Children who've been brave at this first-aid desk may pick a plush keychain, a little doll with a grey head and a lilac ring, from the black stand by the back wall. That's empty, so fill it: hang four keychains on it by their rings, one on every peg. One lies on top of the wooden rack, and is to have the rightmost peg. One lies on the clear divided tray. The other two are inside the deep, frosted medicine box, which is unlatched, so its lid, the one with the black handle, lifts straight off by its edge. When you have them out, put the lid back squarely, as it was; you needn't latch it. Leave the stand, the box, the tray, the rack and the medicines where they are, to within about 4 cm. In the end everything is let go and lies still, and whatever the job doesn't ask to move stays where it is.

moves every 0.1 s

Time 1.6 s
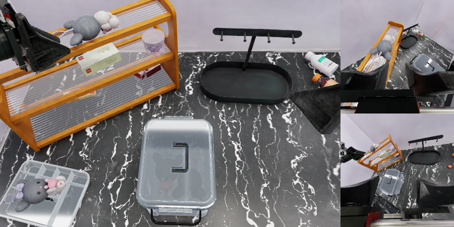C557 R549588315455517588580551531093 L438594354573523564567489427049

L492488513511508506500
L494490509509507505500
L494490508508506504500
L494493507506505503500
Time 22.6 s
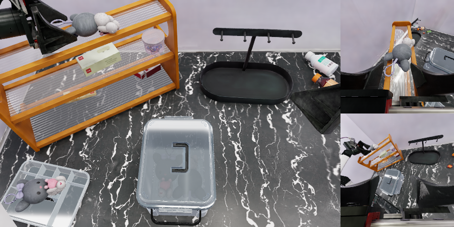C557 R549588315455517588580551531093 L434602378585521549549502413079

L500497500
L500497500
L500497500
L500497500501500500460
L500497500501500500460
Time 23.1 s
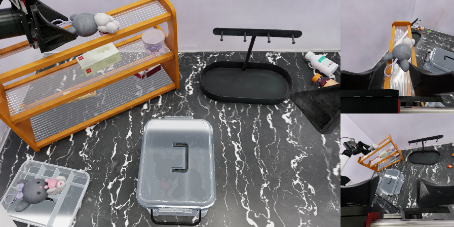C557 R549588315455517588580551531093 L434602378585521549549502413067

L500497500501500500460
L500498500501500500460
L500498499501500500460
L500498499501500501460
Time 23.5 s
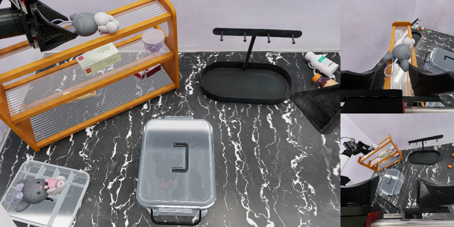C557 R549588315455517588580551531093 L434602378585521549549502413063

L500498499
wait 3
L500498499
L501498499
L501498499
L500497500
L500498500
L500497500
L500498500
L500497500
L501497500
L500497500
L500497500
L500497500
L500497500
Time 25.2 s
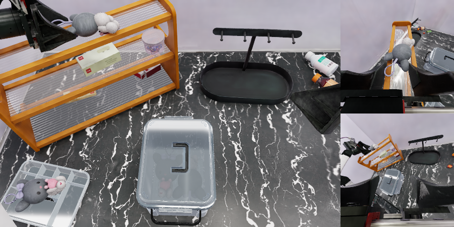C557 R549588315455517588580551531093 L434602378585521549549502413063

L501497500
L500498500
L500498500
L500498500
L501498500
L500498500
L500498500
L500498500
L501486497
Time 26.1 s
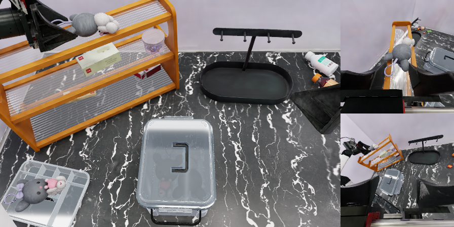C557 R549588315455517588580551531093 L434602377585521549549502413063

L502474494501499500490
L503463491
L504462489500498499490
R488509504502494496495 L507470484497499500490
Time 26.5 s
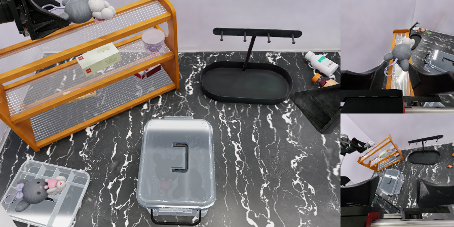C557 R549588315455517588580551531092 L434590375584520551550508414063

R476517507504488492495 L510480479495500501490
R475519508504488491500 L509490482494501501490
R472521512506486490495 L513501475495503503490
R472519513508485489495 L516508468496506506490
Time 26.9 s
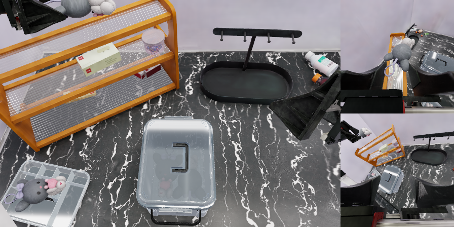C557 R541595317446522581580545541086 L437583369584523549549508413063

R474515511509486490500 L516512468496506507490
R470515511510483489494 L521515465497508509490
R468516510511482489495 L524520465498509510490
R472512509511484490500 L521522472498508509490
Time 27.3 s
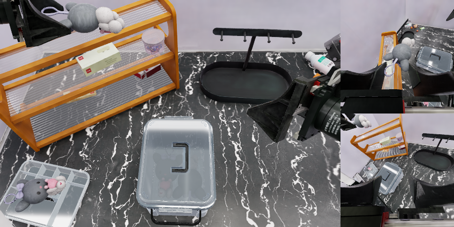C557 R533602321437525573577534554079 L443584358585530543541514410063

R469517509510483490495 L524528475497508510490
R468518510511482489495 L526530480498509512490
R471514508510484491500 L521530486497507510490
R469518508509482490494 L524533488498507511490
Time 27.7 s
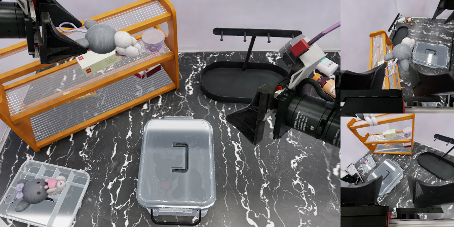C557 R524609324429529564570524567074 L452588351585538535530519407063

R469517508510482490494 L525535489498507512490
R472513507510483491500 L522532491499506511490
R469510508510483492495 L525529493501507512490
R471502508510484493495 L522529495501506511490
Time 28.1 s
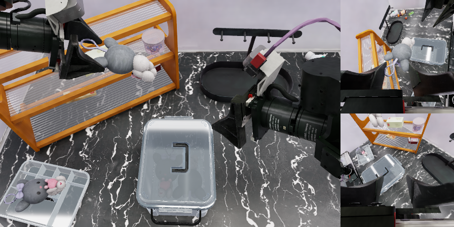C557 R517619326424536553562515577067 L460595345583548528520521404063

R470497509511484494500 L521529496501505511490
R477493506510488497500 L514523500501504508490
R481492505508490498500 L511520502501503507490
R483489504506492499500 L508518503501502506490
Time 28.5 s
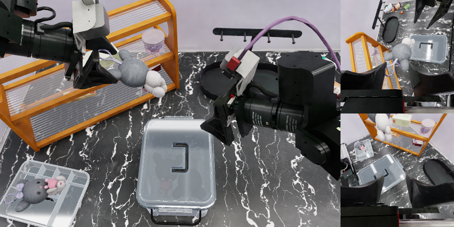C557 R511621328421539548555509583065 L465600343581554524513524404062

R481487505505493500500 L510519502501502505490
R483490503503494500500 L511518501500502505490
R486493501502495499500 L510515501501502504490
R488494501502495499500 L508513503501502503490
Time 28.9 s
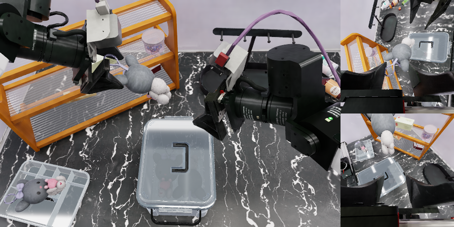C557 R507619331419539545551506586065 L468603341578558523509526404062

R488494501501495499500 L507513503500502503490
R489496501501496499500 L507514503500502503490
R489497500500496499500 L507514503500502503490
R492497498500496499500 L505513503
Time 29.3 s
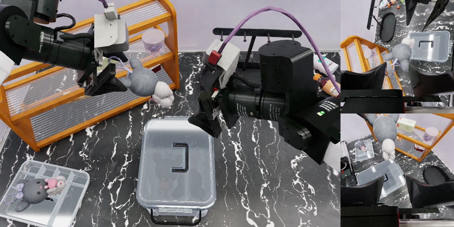C557 R504619332419539543549505587065 L470604341577560522506527404062

R495495498 L503512504
R497495498 L501511505
R497495498 L501510505
R496495497 L501510504
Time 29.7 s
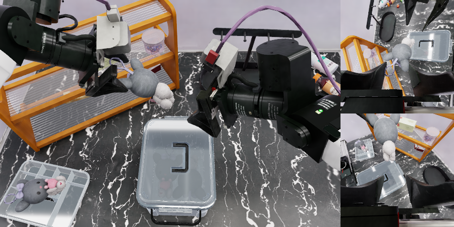C557 R504619332419540543548504587065 L470604341577560522506527404062

R496495497 L502509504
R496495498 L502509504
R496495498 L502509504
R496495498 L502509504
R497495497 L502509504
R497495497 L502509504
R497496497 L502509504
R497497497 L502508503
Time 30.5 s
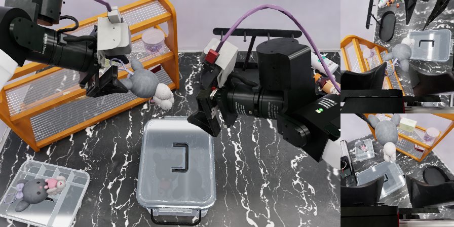C557 R504619332419540543548504588065 L470605341576561522506527404062

R497497498 L501506503
R497497498 L502506503
R497497498 L501506503
R497497497 L501506503
R497497497 L502506503
R497497498 L502506503
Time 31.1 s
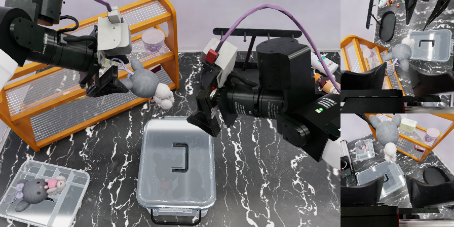C557 R504619332419540542548504588065 L470605341577561522506527404062

R498497498 L501506503
R498497498 L501506503
R498498498 L501506503
R498498498 L501506503
R498498499 L501506503
R498498499 L501506502
R498498499 L501505502
R499498498 L501504502
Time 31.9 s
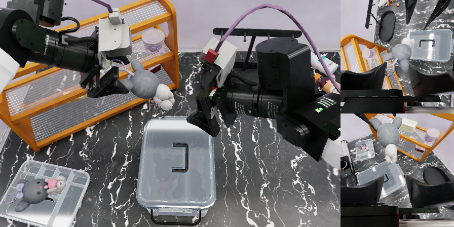C557 R503619332418540542547504588065 L470606341576561522506527404062

R499498498 L501502502
R499498498 L501502501
R499498499 L501503501
R499498499 L501503501
R489497502500498499500 L501503501
R479497506500496498500 L501502501
R471497509500494497500 L501502501
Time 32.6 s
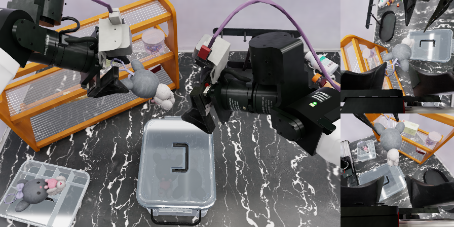C557 R501617332417540540545504589065 L470606341577561522506527404062

R472500509499495496500 L501502501
R483503506499497496500 L501502501
R487502504499497496500 L501502501
R489501504499498497500 L501502501
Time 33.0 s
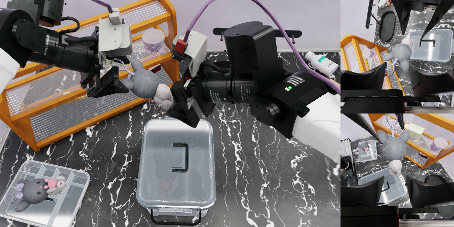C557 R493617335416542535540503592065 L470606341577561522506527404062

R491500505 L501502501
R491502504499499498495 L501502501
R493504502499499497495 L501502501
R492502503499499497500 L501502501
